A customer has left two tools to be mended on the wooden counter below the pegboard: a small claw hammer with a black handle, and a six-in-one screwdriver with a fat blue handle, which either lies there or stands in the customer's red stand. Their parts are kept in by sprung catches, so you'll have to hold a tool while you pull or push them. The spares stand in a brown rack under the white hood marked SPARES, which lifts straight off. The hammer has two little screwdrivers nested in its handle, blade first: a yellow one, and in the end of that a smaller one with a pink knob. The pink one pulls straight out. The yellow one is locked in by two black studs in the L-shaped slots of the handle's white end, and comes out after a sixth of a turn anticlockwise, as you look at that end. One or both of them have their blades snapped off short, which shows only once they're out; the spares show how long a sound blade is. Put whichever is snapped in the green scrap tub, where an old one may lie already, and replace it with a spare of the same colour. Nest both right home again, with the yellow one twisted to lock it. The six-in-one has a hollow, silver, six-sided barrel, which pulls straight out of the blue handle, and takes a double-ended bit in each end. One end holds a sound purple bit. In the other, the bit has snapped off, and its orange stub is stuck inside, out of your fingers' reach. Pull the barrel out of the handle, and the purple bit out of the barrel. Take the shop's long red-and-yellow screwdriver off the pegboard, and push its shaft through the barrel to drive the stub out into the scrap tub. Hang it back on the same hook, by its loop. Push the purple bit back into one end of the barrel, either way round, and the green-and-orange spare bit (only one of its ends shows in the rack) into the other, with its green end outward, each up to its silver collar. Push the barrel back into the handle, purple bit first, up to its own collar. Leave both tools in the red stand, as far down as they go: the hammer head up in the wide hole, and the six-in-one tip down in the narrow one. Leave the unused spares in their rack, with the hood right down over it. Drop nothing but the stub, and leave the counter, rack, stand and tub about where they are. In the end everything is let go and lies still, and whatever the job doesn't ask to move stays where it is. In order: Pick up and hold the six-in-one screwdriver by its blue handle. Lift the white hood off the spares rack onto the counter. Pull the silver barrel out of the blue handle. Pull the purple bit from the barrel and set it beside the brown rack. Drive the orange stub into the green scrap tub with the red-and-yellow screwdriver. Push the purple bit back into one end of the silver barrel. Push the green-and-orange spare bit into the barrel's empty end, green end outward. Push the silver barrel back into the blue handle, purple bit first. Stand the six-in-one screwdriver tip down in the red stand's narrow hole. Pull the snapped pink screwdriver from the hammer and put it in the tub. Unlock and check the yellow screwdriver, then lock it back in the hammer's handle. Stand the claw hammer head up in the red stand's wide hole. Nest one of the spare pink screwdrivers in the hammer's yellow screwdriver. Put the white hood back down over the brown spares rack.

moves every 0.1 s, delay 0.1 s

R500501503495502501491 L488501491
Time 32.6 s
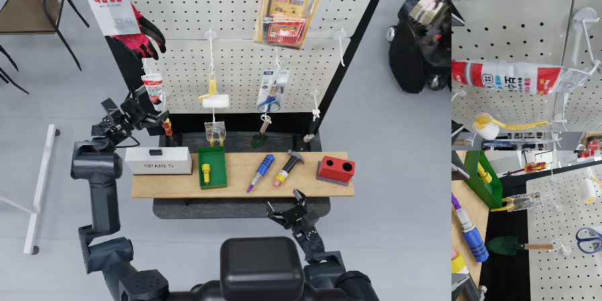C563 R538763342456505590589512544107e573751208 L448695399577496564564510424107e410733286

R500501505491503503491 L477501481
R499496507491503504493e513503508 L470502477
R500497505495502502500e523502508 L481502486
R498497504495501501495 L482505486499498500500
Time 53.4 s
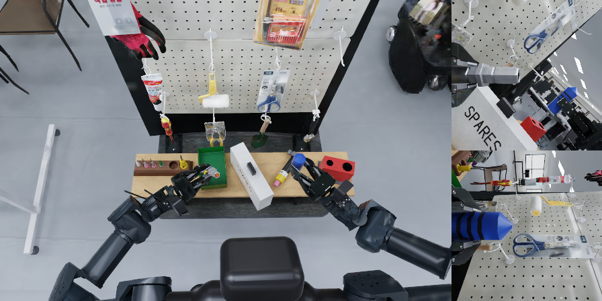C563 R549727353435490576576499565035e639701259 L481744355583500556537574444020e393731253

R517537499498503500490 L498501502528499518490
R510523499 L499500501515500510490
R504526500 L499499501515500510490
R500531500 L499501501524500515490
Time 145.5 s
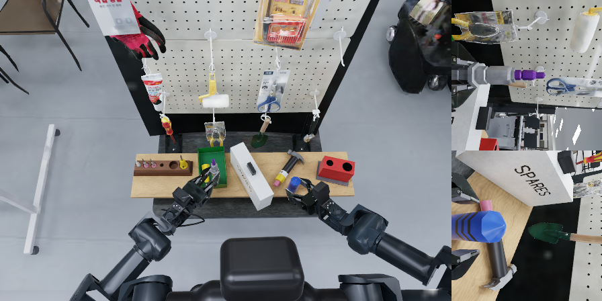C563 R555778353446542573580500560060e635715255 L486750356565500576576500435023e400739245

R500499502500501500460
R500499501500500500460
R500499501501500500467
R500499501501500500467
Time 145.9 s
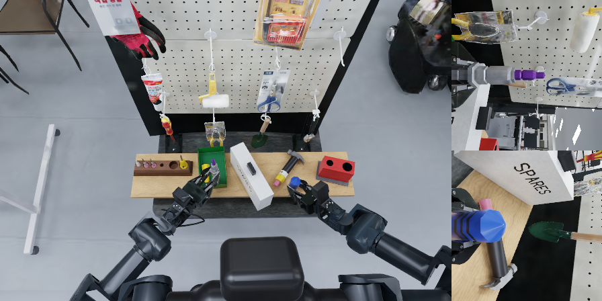C563 R555778353446543573581501559034e635715256 L486750356565500576576500435023e400739245

R500499501500500500467
hold
hold
hold
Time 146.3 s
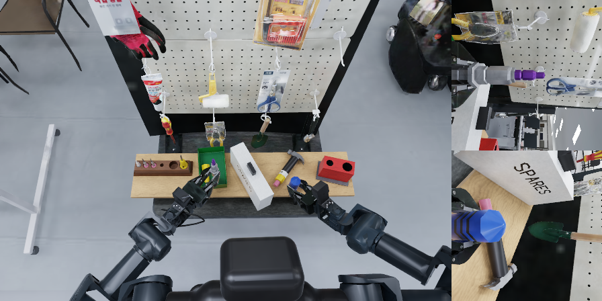C563 R555778353447543573581501559034e635715256 L486750356565500576576500435023e400739246

hold
R500484501 L501504500500506500490
R500469501 L502508500500512499490
R500460502 L499510503500512500490
R499462501 L500509503500511501490
R498462501 L500508503501512500490
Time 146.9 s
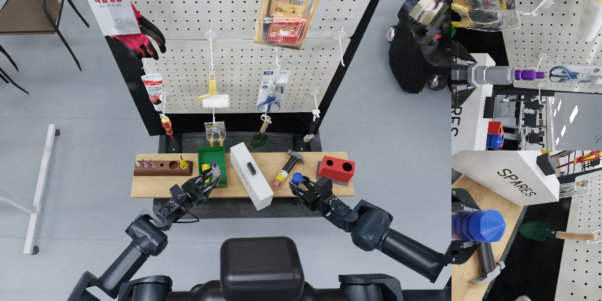C563 R555767353447543573581501559034e638708256 L487753355577500564564499423023e400739248

R498462501 L500508502501512500490
R498462499 L500509503500511500490
R497462497 L502508503500512500490
R496463496 L502508503501512500490
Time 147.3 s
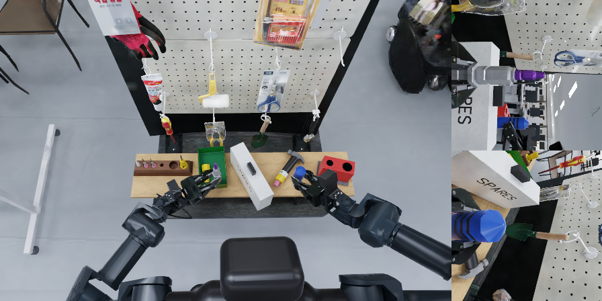C563 R554753353447543573581501559034e640698255 L488756355588499548548500412023e401740253

R494463495 L500504504501506500490
R492463495 L499501504
R491464495
R482469497502497499490
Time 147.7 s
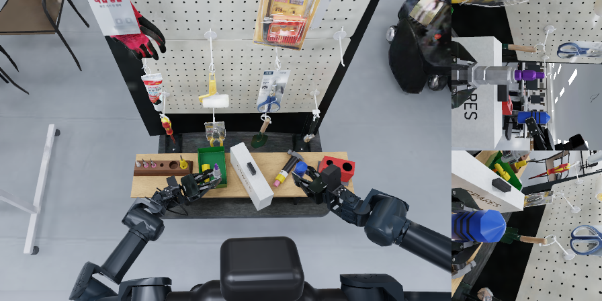C563 R552738350447543573581501559034e641690255 L488758355591499541541500409023e402741257

R473475500501495499490
R471476502501496501490
R470480505502496501490
R466486505502495500490
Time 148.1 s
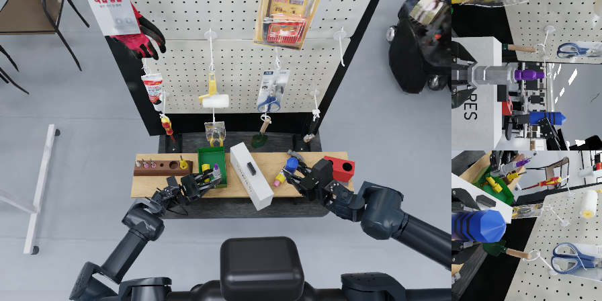C563 R542730350443544570578501563034e639697260 L488758355591499541541500409023e402741257

R466488506501495501490e479544533
R466490507501495501490e476538534
R466490508501496501490
R466491507500495500490
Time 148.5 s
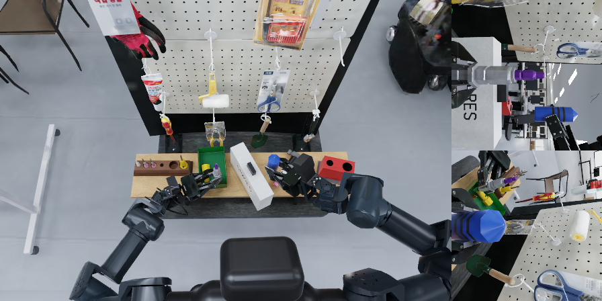C563 R529726351438543566573500568034e632712271 L488758355591499541541500409023e403741257

R466491506500495500490
R466491507501495500490
R466493506500495500490
R467493507500496500490
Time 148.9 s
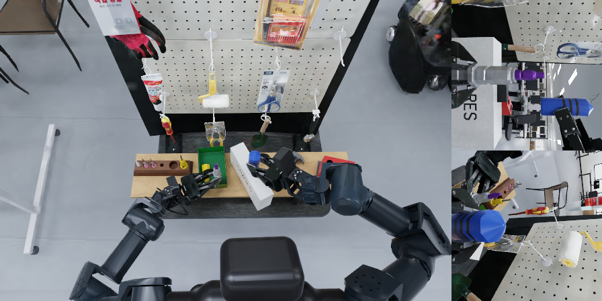C563 R513723353433543560567500574034e620719287 L488758355591499541541500409023e403741257

R466493506500495500490
R466493506500495500490
R469495506500496500490
R475498505
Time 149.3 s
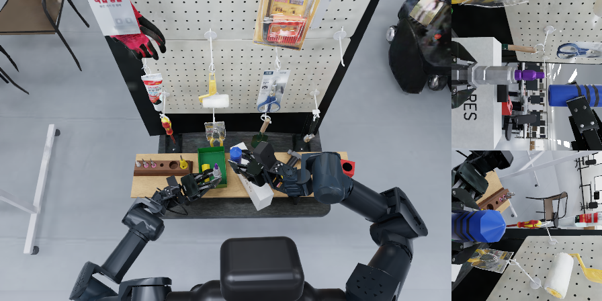C563 R498720355429543555561500579034e609720297 L488758355591499541541500409023e403741257

R480499504500498500490
R483499503
R490499502e489504505
R492501501
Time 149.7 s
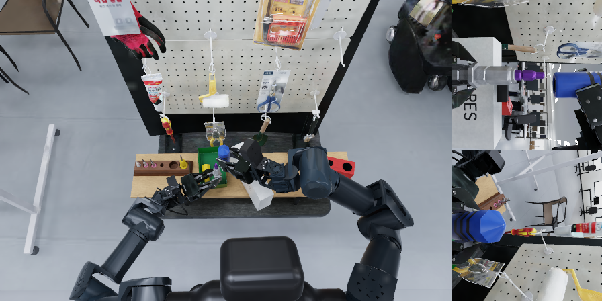C563 R490719355427543553559500581034e602721302 L488758355591499541541500409023e403741257

R493502502
R493504501
R493504501
R493503501
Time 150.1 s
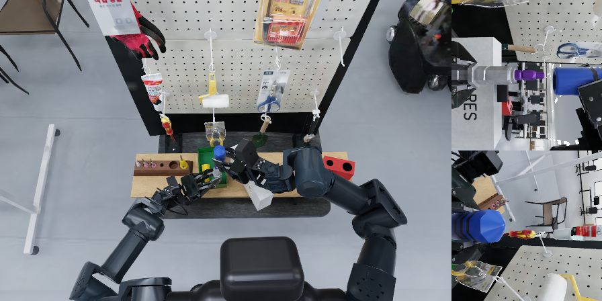C563 R487720356427543553559500581034e598722303 L488758355591499541541500409023e403741257

R493502501
R493502502
R496501502
hold
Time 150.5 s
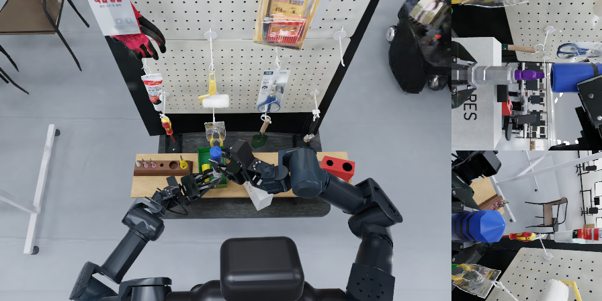C563 R485721356427543553559500581034e596722304 L488758355591499541541500409023e403741257

hold
hold
hold
hold
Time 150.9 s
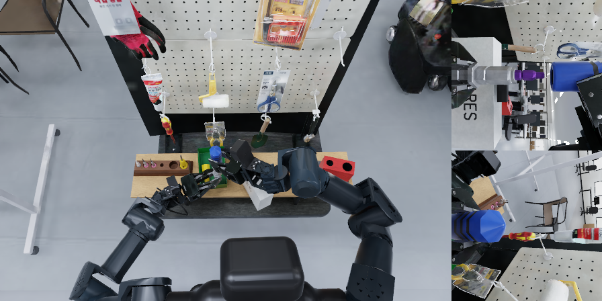C563 R485721356427543553559500581034e596723304 L488758355591499541541500409023e403741257

hold
R498503500501499500490
R497507500
R498510498
R499511498
R500511498 L500496500
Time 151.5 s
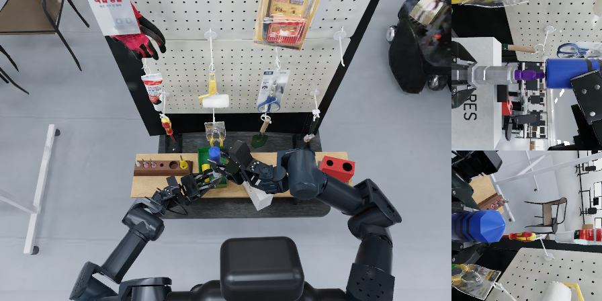C563 R484723357427542553559499581034e596723303 L488758355591499541541500409023e402741257

R500511498 L500493500
R500511498 L500490500
R500511498 L500490500
R500511498 L500489500
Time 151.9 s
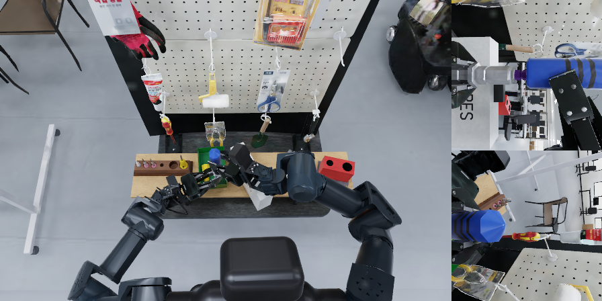C563 R484726357427542554559499581034e597725302 L488755355591499541541500409023e402740257

R500511498 L499490500
R500511498 L499490500
R500512498 L500489499
R500513498 L501487498
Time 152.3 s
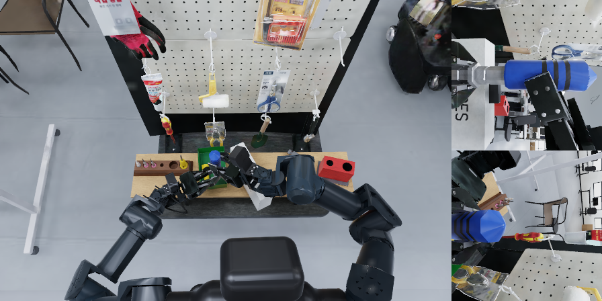C563 R484729357427542553559499581034e597726301 L488753356591500542542500409023e400739257

R500511499 L501489498
R501509499 L502492498
R501508499 L502493499
R501509499499499499490 L502491499
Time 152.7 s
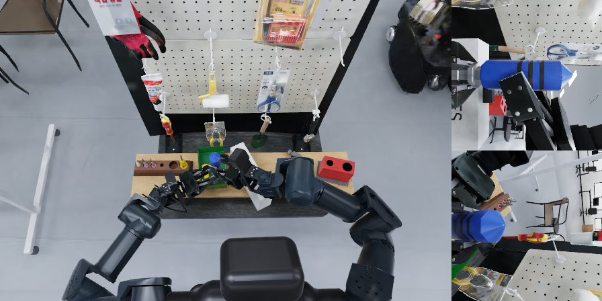C563 R484733356427542553559499581034e598728300 L488750356591500542542500409023e399738257

R501510498 L501490499502501499490
R501509498498500499490 L501490500
R502512497 L502489500503501498490
R503513497497500498490 L502488501503500498490
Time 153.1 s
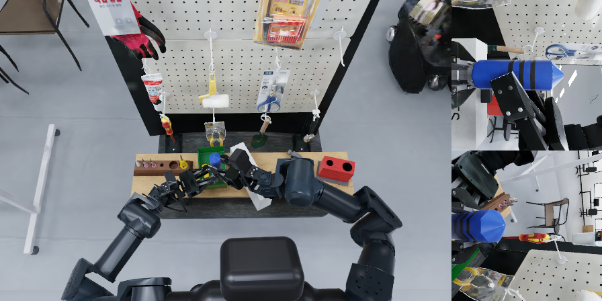C563 R484734357426542553558500581034e598728299 L488749356591500542542500409023e399737257

R502512497497499498490 L502488500503500498490
R502512496498499498490 L502488500503501498490
R502512496498500498490 L502488500503501498490
R502512496498500498490 L502488500503501499490
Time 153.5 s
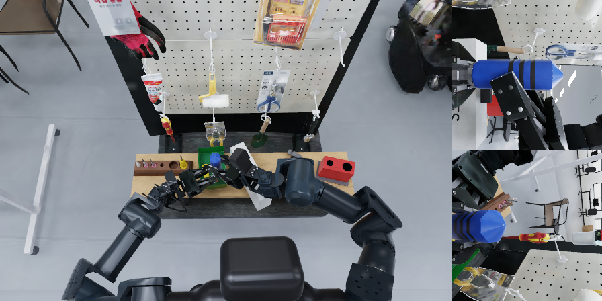C563 R484734357426542553558500581034e598728299 L488749356591499542542500409023e399738257

R502512496498499498490 L501488500
R502512496498499498490 L501488500
R502512496498500498490 L502488500502500498490
R502512496498500498490 L502488500502500498490
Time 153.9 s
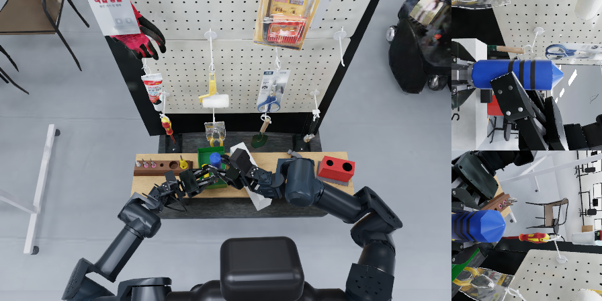C563 R484734357426542553558500581034e598728299 L488749356591499541541500409023e399738257

R502512496497499498490 L501488500503501498490
R501512496497499498490 L501488499503501498490
R501512496498500498490 L501488500503500498490
R502512497498500497490 L501488500503500498490
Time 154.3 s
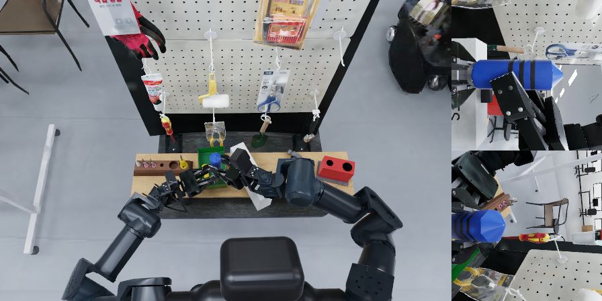C563 R484734357426542553558500581034e598728299 L488749356591500541541500409023e399738257

R502512496498499497490 L502488500503501498490
R502512496498499498490 L502488500503501498490
R502512497498499498490 L501488500503500498490
R502512496498500498490 L501488500
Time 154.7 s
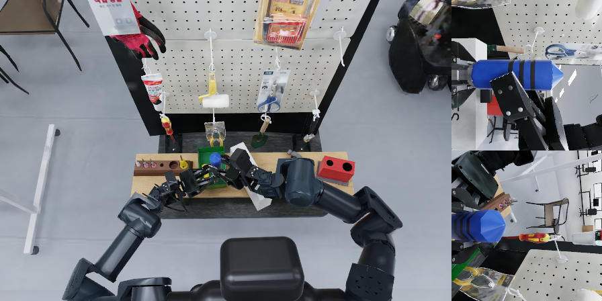C563 R484734357426542553558500581034e598728299 L488749356591499542542500409023e399738257

R502512496498500498490 L501488500
R501512496498500498490 L501488500
R501512496498500498490 L501489500
R502513496497499498490 L501490499
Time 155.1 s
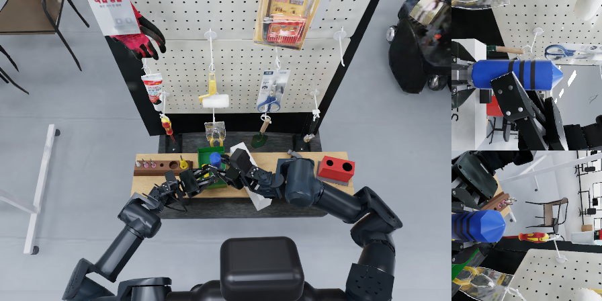C563 R484733357426541553559500581034e598728299 L488748356591499542542501409023e399738257

R502514496497499497490 L502491499
R502514496497499497490 L502491500
R502514496497500497490 L502491500
R502514496497500498490 L502491500
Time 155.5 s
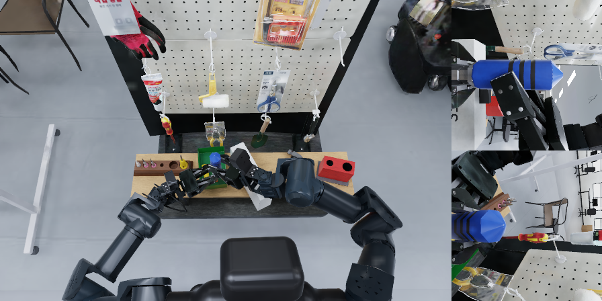C563 R484733357426542553558500581034e598728299 L488748356591499542542501409023e399738257

R502514496498499498490 L502491500
R502515496498499498490 L502491499
R503515496497500497490 L502493499
R503517496496500497490 L502494499
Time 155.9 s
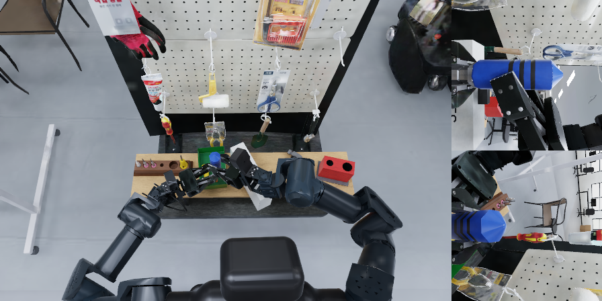C563 R484733357426541553558500581034e598728299 L488747356591498542542501409023e399738257

R502517496497499497490 L502494499
R502517496497499497490 L502494499
R503517495497499497490 L502495499
R503517495497500497490 L502495499
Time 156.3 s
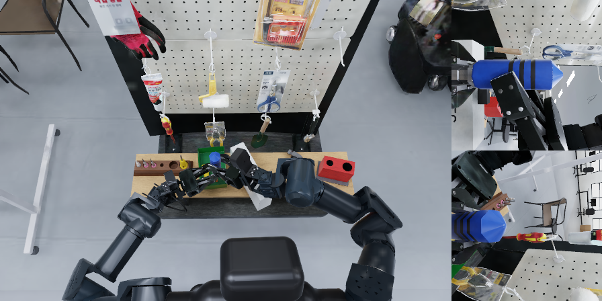C563 R483732357426541553558500581034e598728299 L488747356591498542542501409023e399738257

R502511498498500498490 L501501499499501500528
R501505501499500499490 L501507500498500501528
R501504500 L489508495498500502526
R501506498 L475509491498500502511
